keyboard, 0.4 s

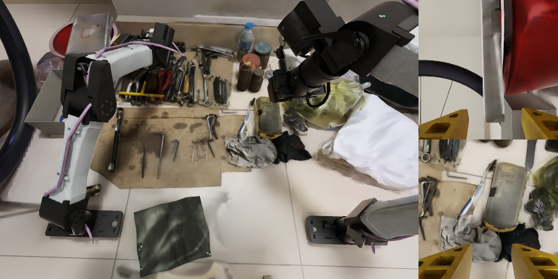R 179 386 327, -7 91 41, 99 0 17, 31. L -326 473 609, -92 7 39, 7 100 0, 43. Camera 617, -1 89 46, 100 1 0

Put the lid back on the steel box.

R> x1 L> f1
